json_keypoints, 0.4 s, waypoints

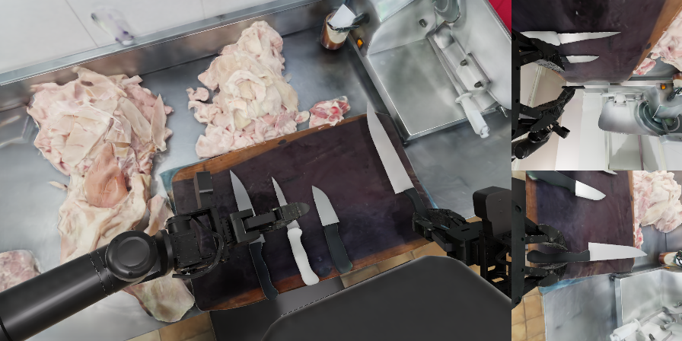R 177 -353 88, 56 -3 -83, -5 -100 0, 27. L 260 -78 157, -1 -95 -30, -2 -30 95, 56. Camera 169 56 807, 31 -10 -95, -31 -95 0
{"right": {"points": [110.0, -350.1, 187.4, 177.9, -329.8, 87.8, 175.7, -377.0, 87.8]}, "left": {"points": [260.3, 36.6, 193.0, 259.0, -89.3, 193.6, 260.1, -66.7, 121.1]}}

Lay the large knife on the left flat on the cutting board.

{"right": {"points": [110.0, -350.1, 187.5, 177.3, -343.4, 87.8, 176.3, -363.4, 87.8]}, "left": {"points": [275.9, 39.2, 159.9, 276.1, -80.8, 198.1, 276.5, -80.8, 121.8]}}
